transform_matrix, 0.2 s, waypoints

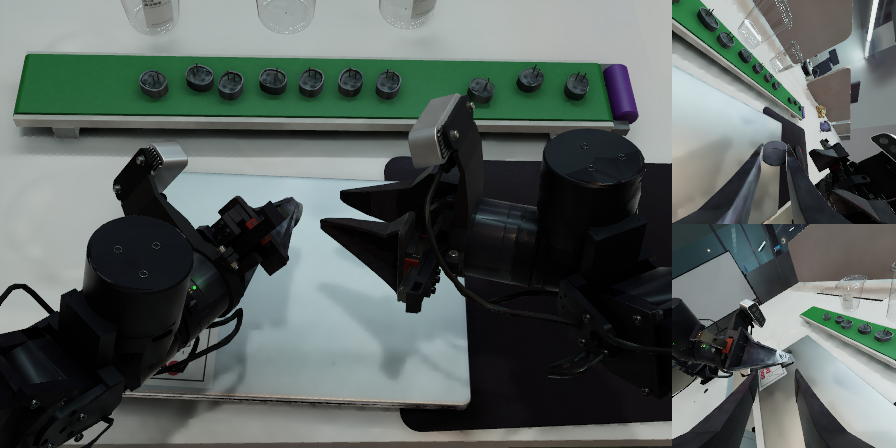R 313 -46 172, 33 92 -22, 82 -40 -41, 43. L 329 8 139, 76 -55 -35, 1 -53 85, 27. Camera -2 -4 724, 48 -5 -87, -2 -100 5
right matrix: 0.460 0.824 0.331 0.313 0.049 -0.396 0.917 -0.046 0.886 -0.406 -0.222 0.172; gripper: 0.043
left matrix: 0.652 0.009 0.758 0.329 0.645 -0.532 -0.548 0.008 0.398 0.847 -0.353 0.139; gripper: 0.027

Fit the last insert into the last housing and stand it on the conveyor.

right matrix: 0.502 0.749 0.433 0.320 -0.125 -0.432 0.893 -0.045 0.856 -0.502 -0.123 0.193
left matrix: 0.607 0.265 0.749 0.326 0.784 -0.045 -0.619 0.004 -0.130 0.963 -0.235 0.167; gripper: 0.000
